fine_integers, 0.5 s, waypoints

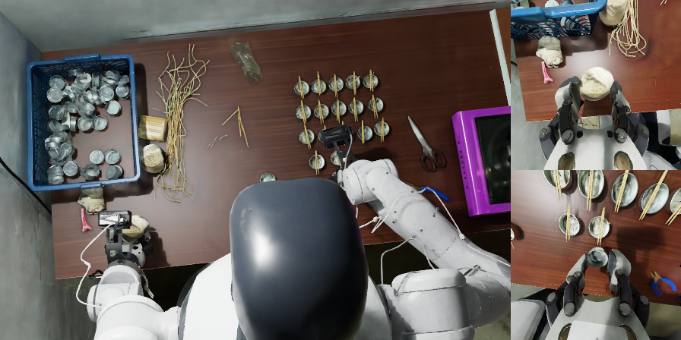R 306 -207 48, 25 5 -97, 18 -98 -1, 37. L 218 307 76, 65 -4 -76, -6 -100 1, 52. Camera 75 36 1562, 17 -2 -99, -11 -99 0
30632,-20709,4754,-30735,-2789,-3944,3714,21786,30719,7567,29241,-852,10731,5209

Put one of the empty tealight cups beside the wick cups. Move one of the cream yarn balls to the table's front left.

35014,-25598,4499,-30821,-2760,-4031,2968,17861,29353,6233,28061,-4951,10138,4796
